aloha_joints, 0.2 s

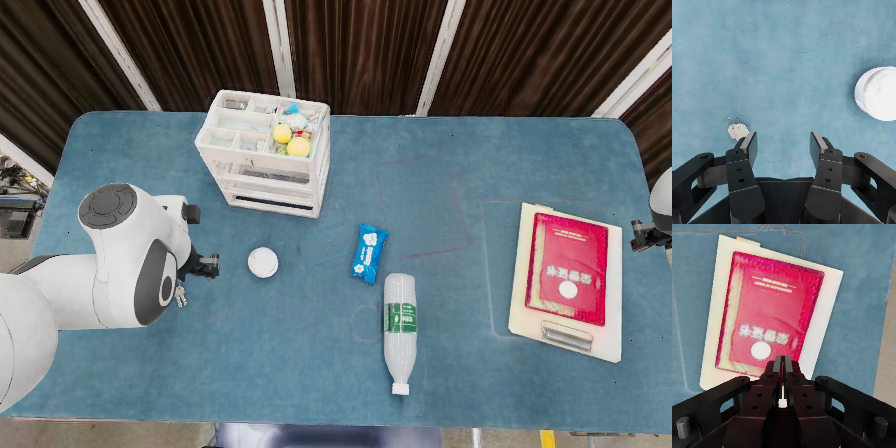R joints -42 14 16 -119 -5 132 -72, 517 -513 189, 0 0 -100, 7 -100 0, 1. L joints -5 5 10 -153 -3 157 -45, 418 288 83, 0 0 -100, 13 -99 0, 48. Camera 237 -5 864, 37 3 -93, 9 -100 0
[-0.082, 0.082, 0.166, -2.666, -0.046, 2.745, -0.787, 0.57, -0.737, 0.242, 0.277, -2.072, -0.091, 2.298, -1.261, 0.02]

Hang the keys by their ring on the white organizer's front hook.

[-0.063, 0.059, 0.207, -2.693, -0.027, 2.749, -0.910, 0.50, -0.737, 0.242, 0.277, -2.072, -0.091, 2.298, -1.261, 0.01]
